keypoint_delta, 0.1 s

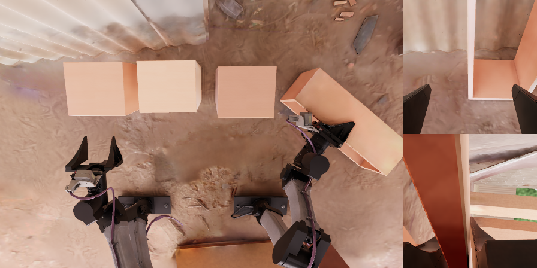R 436 849 -137, 61 12 78, 6 -99 11, 11. L -347 796 -186, -1 0 100, 100 -2 1, 87. Camera 999, -3 98 -20, 100 3 0

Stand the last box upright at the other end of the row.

R500477504504468503501489498 L500502500504500500495498499
